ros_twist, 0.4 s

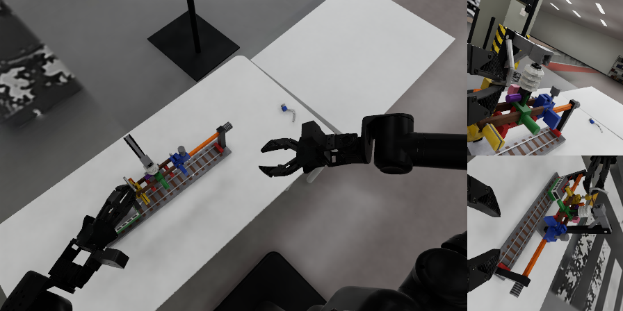R 414 -277 268, 65 50 -57, 61 -80 -1, 46. L 618 64 245, 39 -89 -24, -46 4 -89, 6. Camera 242 6 1053, 28 -27 -92, -69 -72 0

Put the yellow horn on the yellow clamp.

right_twist: {linear: {x: 0.000, y: 0.000, z: 0.000}, angular: {x: 0.00, y: 0.00, z: 0.00}}
right_gripper: {position: 0.046}
left_twist: {linear: {x: 0.000, y: -0.001, z: -0.006}, angular: {x: 0.00, y: -0.02, z: 0.01}}
left_gripper: {position: 0.000}
